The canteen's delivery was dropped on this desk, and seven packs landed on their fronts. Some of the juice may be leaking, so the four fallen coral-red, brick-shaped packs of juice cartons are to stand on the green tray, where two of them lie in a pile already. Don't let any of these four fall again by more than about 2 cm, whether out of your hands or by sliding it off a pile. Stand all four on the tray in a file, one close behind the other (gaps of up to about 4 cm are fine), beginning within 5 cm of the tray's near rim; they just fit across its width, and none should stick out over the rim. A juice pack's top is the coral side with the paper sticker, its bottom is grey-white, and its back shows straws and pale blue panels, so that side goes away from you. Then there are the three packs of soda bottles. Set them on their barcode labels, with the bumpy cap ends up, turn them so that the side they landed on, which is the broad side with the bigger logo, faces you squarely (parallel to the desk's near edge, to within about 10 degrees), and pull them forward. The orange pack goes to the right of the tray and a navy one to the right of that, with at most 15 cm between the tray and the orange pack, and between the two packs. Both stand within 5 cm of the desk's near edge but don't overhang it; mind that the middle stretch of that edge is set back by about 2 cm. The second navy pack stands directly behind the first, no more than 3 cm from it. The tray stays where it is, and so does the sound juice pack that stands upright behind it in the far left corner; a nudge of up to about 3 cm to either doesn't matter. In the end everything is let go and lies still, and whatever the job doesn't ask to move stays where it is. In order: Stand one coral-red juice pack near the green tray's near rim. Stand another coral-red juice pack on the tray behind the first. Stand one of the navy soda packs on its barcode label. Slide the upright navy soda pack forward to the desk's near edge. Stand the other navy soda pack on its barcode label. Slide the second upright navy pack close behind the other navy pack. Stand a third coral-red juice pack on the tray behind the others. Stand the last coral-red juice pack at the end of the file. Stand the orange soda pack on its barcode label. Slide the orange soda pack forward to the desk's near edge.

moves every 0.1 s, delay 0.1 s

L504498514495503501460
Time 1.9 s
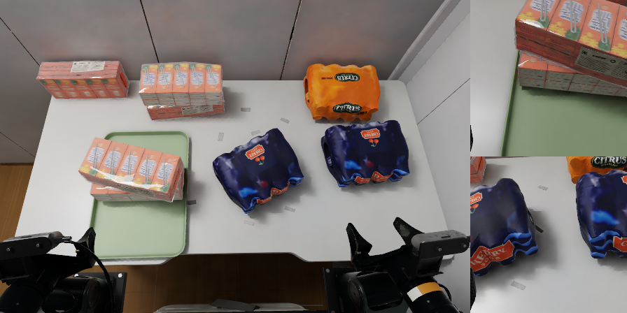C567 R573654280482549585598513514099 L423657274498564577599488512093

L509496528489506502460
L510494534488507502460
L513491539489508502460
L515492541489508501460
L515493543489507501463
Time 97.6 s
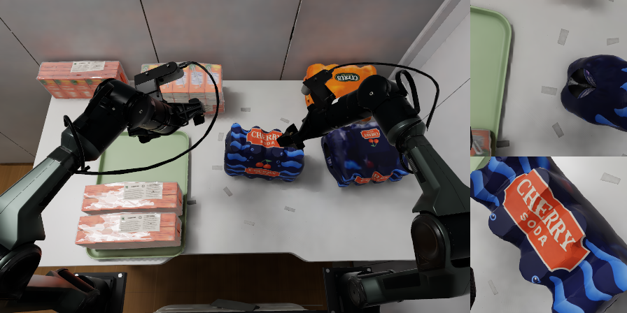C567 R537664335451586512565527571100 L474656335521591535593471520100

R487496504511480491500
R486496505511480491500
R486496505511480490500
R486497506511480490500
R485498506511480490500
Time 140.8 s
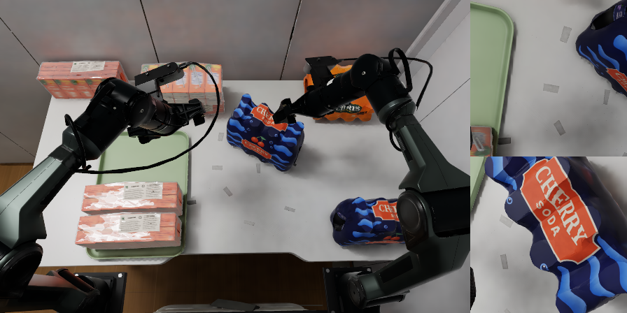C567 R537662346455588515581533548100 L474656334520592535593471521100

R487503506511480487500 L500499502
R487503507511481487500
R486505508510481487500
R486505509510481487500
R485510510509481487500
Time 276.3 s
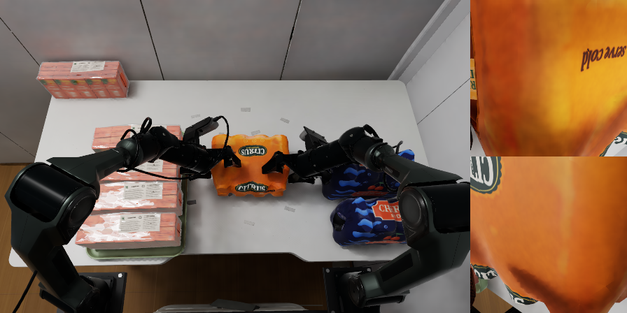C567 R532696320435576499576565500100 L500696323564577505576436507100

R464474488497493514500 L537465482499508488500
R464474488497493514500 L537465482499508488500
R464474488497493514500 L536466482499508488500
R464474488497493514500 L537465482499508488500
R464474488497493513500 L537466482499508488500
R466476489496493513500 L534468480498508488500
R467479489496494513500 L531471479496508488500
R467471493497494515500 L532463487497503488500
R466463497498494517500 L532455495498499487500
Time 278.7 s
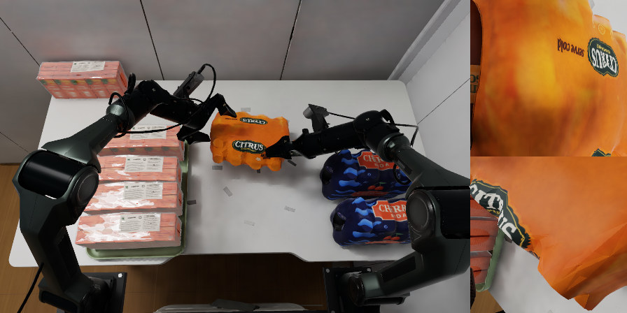C567 R532681331427568507565566537100 L498680350569572510565432534100

R467478515511483506500 L537466500489505482500
R466481520509485505500 L536470502492505481500
R466485522509486505500 L536473504494505482500
R466490516509484504500 L537478500495506485500
R465494508510482503500 L537484496496507489500
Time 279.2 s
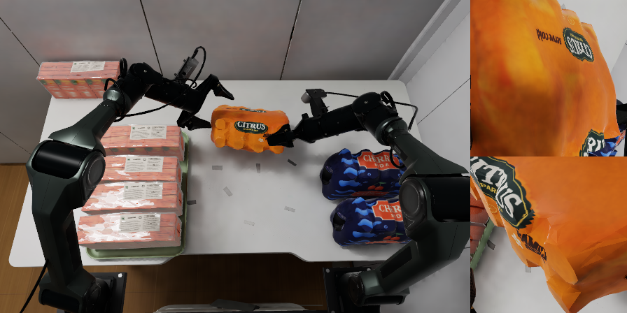C567 R533679342429570509564559549100 L497676360577563509556426538100

R465499501510480502500 L537489491495508492500
R464502497509480501500 L537493487493509493500
R464505496508480500500 L536497486492509494500
R464508494507481499500 L535499484492509495500
R463509492505482499500 L535501480492509496500
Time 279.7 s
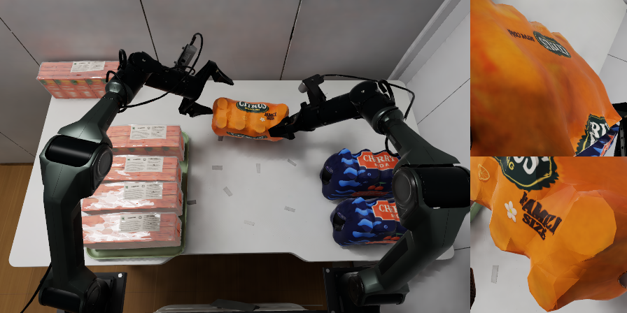C567 R535681350433573513561545565100 L498675369579560512553423536100

R463508488503483500500 L534502477491510496500
R463508485500483501500 L534503473491510497500
R462507483498485502500 L533504471490510497500
R461507482496487502500 L532505470490511497500
R461508482496488502500 L532506471489511497500
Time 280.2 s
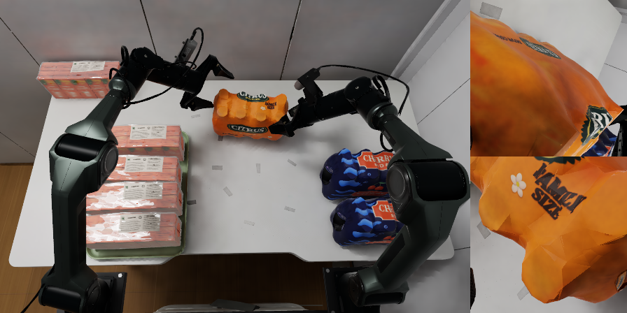C567 R535683355437576516561535571100 L498676374579560514553423535100

R461508481495489503500 L532506469489511497500
R461506477494489504500 L532505466489511497500
R461504474493488505500 L531504464489511498500
R463502475493489505500 L531501467491510497500
R463502475493489505500 L531502467491509497500
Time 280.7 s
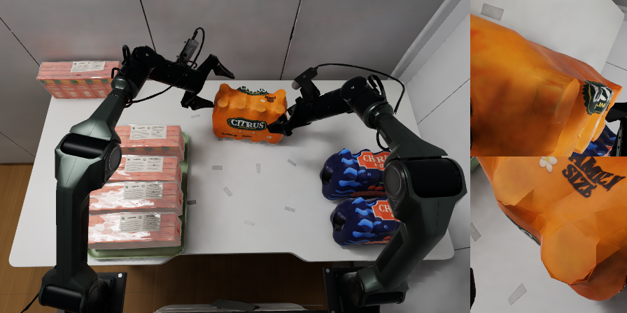C567 R535685356438577516561534571100 L498677374579560512553423536100

R463502476494489505500 L530502467491509497500
R463502476494489505500 L530502468491509497500
R463502476494489505500 L531502468491509497500
R463502476494489505500 L531502467491509497500
R463507463491488503500 L531507455488511498500
R462512450488488502500 L532512443485513499500
R464515437490490499500 L531513429484513501500
R464514440490489500500 L531510436487512500500
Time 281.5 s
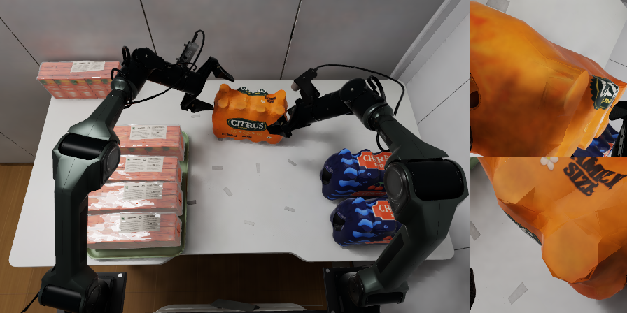C567 R534685351441579518563532571100 L498679368578562507555426539100

R466514436492491498500 L531507433489511501500
R467513446492491499500 L529505446491509500500
R470514442494493496500 L526505443492507503500
R483510450500498494500 L511501453496503507500
R498504458504503495500 L500497457498500506500
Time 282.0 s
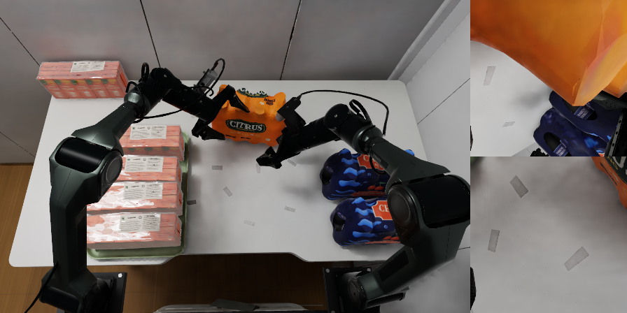C567 R526690329444582506558535573100 L508681347576564492561433542100

R503501462504502497500 L495497458499498504500
R502499475502501499500 L497499468
R501498474 L498499467
R501498470 L499497463501500500500
R500498476 L499497470
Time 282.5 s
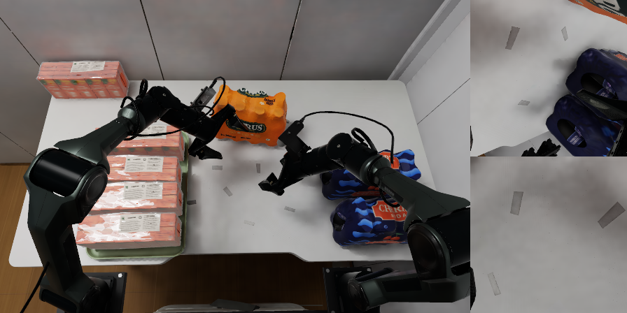C567 R529691314446584509560531574100 L506681332573568494563436545100

R500498474502500500500 L500497467501500499500
R500498471 L499497463
R500498477 L500497470
R500499474501500500500 L500497467500500499500
R502499470 L500496463500499499500
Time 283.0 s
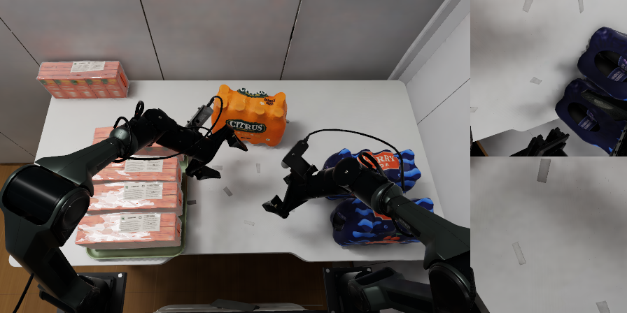C567 R531690303447584509559529575100 L505681321573568495562436545100

R501499477 L500497470
R502499474 L500497467
R503499471 L500497464501499499500
R502499477 L500498470
R503500476501501499500 L500498467
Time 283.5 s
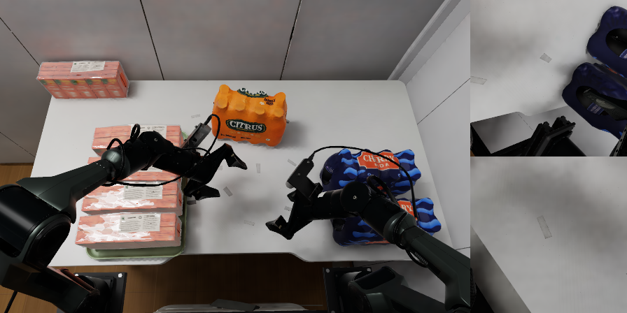C567 R533690290446584509559529575100 L505681307573568497561436546100

R504499473502502498500 L500497464500499500500
R503500479 L500497471
R503500481502503499500 L501498471
R503499483503502499500 L500498472
R503498483503503500500 L500498470499499499500
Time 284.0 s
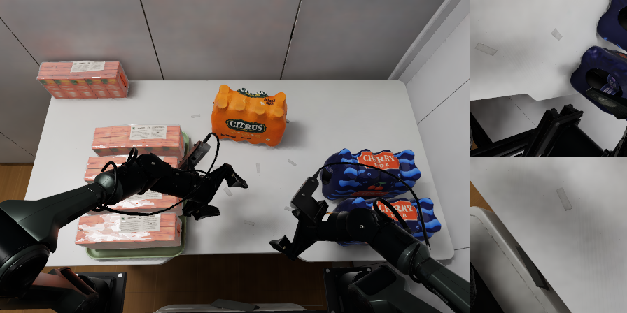C567 R534689281448584512560527575100 L505680296573568499561436546100

R502498489502502500500 L500498478
R500498493503503500500 L500499482
R499497494503502500500 L501499484500499500500
R499497495503503501500 L501499483
R500497496503502501500 L500499485
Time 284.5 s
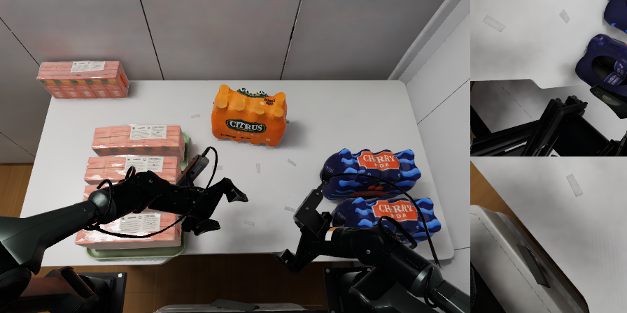C567 R535689276449585515562524575100 L505680289573568500561435546100

R499497497503502501500 L500499487
R498496498503502501500 L500499488
R498496499503502501500 L500498488
R497496499503502502500 L500499488
R497496500502502502500 L500499489
